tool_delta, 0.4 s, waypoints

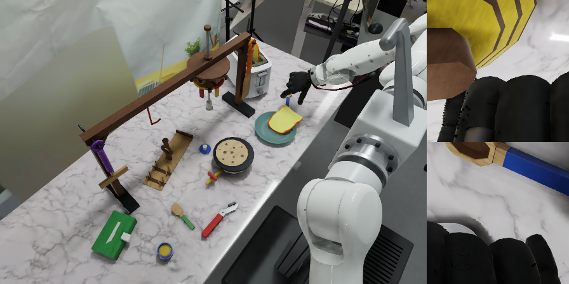R 355 983 968, -1 98 -19, 82 -10 -56, 53, tips 0 -119 215, 20 -177 206, 12 -122 113, 25 -126 115, 25 -115 98. L -250 985 108, -9 97 24, -94 0 -34, 44, tips -23 139 195, -12 188 199, -9 130 109, -4 126 98, 9 126 85. Camera 1052, 0 81 59, 100 0 0

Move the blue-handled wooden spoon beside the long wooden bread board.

R519500512504499501499 L499500499500500500503t500500500i500499500
